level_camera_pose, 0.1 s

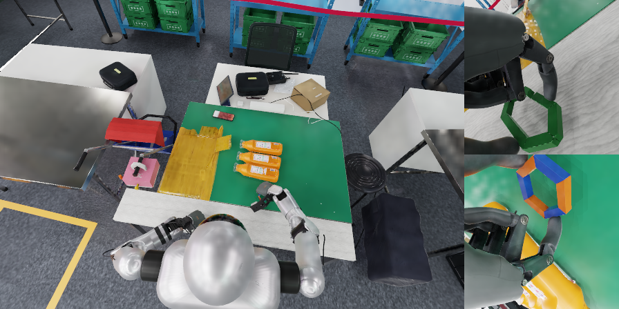R 221 1310 549, 7 99 12, -82 -1 58, 50, tips 14 90 129, 8 142 142, -4 97 79, -24 102 82, -45 98 76. L -152 1313 376, -3 99 14, -92 2 -38, 44, tips -2 -94 127, -6 -139 144, -11 -95 78, -31 -98 78, -52 -94 71. Camera 1341, 2 84 54, 100 -3 0
R555828387507599512418499558050t500500500i500500500m500500500r500500500l500500500 L462828344497599514408502462044t500500500i500500500m500500500r500500500l500500500

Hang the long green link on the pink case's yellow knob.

R556828387507599511419499558003i500501500 L462827345498599514408503462000
